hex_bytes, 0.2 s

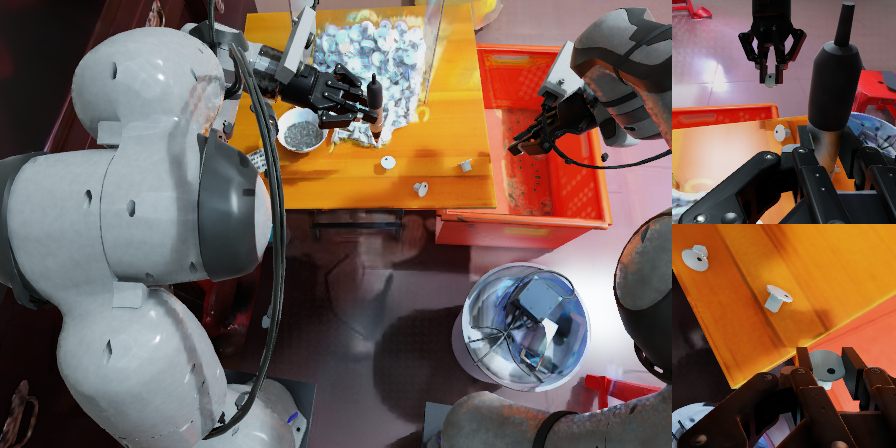R 312 739 472, -49 87 10, 51 19 84, 30. L 21 632 486, 93 31 -21, -22 -2 -98, 26. Camera 1310, -7 92 38, 100 7 0

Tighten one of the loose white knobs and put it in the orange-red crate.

6E699283E7606EB973FEE7FA8047FE800800800FFF
